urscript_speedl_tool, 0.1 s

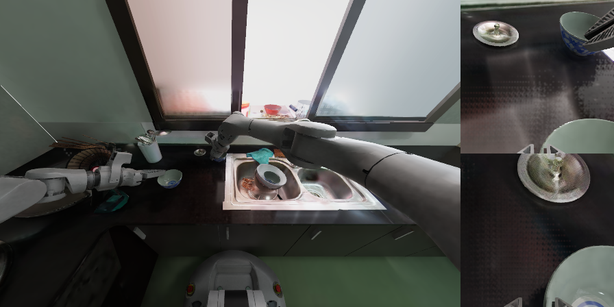R -110 549 651, -31 83 46, 60 -20 77, 17. L -343 478 452, 48 57 67, 87 -20 -46, 4. Base. Camera 615, 0 62 78, 100 0 0

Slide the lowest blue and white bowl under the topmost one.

speedl(in_tool([0.002, 0.010, -0.198, 0.09, 0.02, 0.02]), a=5) # right
rq_move(214) # right
speedl(in_tool([0.000, 0.000, 0.000, 0.00, 0.00, 0.00]), a=5) # left
rq_move(255) # left
set_base([0.000, 0.000, 0.00])
